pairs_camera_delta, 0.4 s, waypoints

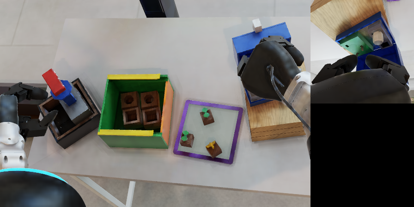R 210 -62 801, 41 -15 90, -90 -26 36, 15, tips -20 77 127, -19 96 121, -51 43 53. L -216 2 916, 79 -26 56, -53 -74 40, 36, tips 20 58 127, 16 96 125, 47 33 51. Camera 854, -23 -41 -88

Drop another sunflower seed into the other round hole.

R: position x=+6 y=+7 z=+20 rotation rx=-0.1 ry=+0.1 rz=+0.0 grip=+7 thumb thumb_x=+0 thumb_y=+1 thumb_z=+0 index index_x=+0 index_y=-1 index_z=+0 | L: position x=+0 y=+0 z=+0 rotation rx=+0.0 ry=-0.1 rz=+0.0 grip=+5 thumb thumb_x=+0 thumb_y=+0 thumb_z=+0
